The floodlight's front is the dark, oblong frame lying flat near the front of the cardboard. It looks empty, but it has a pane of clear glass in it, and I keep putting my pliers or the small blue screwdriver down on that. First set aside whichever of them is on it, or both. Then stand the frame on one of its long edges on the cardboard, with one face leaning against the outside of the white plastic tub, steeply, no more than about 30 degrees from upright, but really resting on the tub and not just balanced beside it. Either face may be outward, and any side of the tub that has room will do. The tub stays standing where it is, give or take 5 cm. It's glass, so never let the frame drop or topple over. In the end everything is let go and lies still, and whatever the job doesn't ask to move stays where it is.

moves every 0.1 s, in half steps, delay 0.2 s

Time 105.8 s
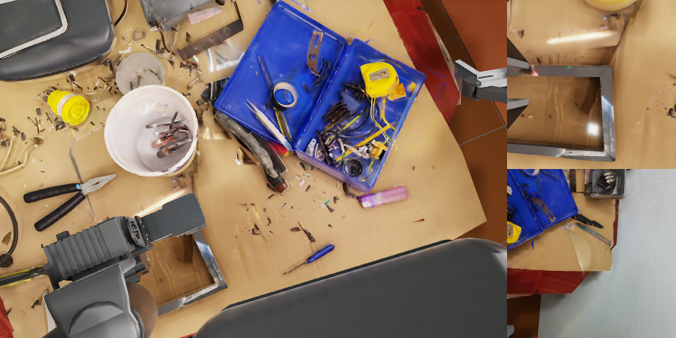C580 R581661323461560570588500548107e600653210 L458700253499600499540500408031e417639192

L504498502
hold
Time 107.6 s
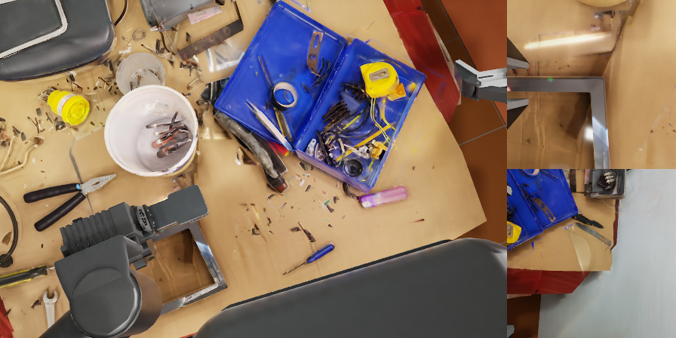C580 R581661323461560570588500548107e600653210 L458714259500600500539500408031e422643192

L500514500
L499514497
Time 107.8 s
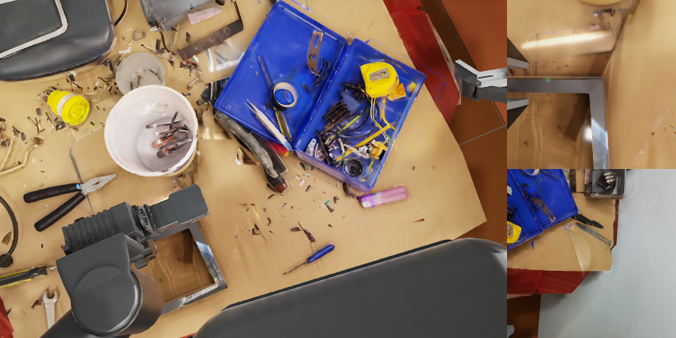C580 R581661323461560570588500548107e600653210 L458715259500600500539500408031e423644192

L499514497
L499510497500500500470
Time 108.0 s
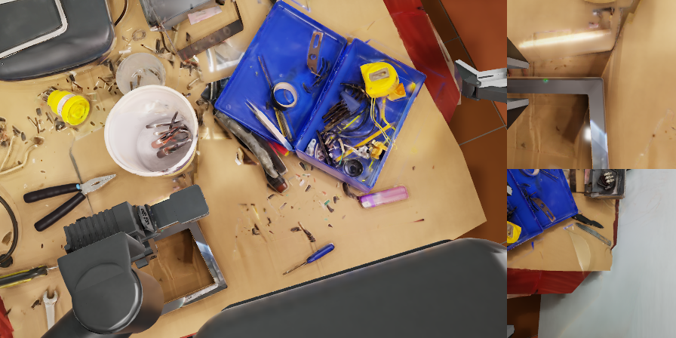C580 R581661323461560570588500548107e600653210 L458716259500600500539500408031e423644191

L501504498500500500470
L499502497500500500482
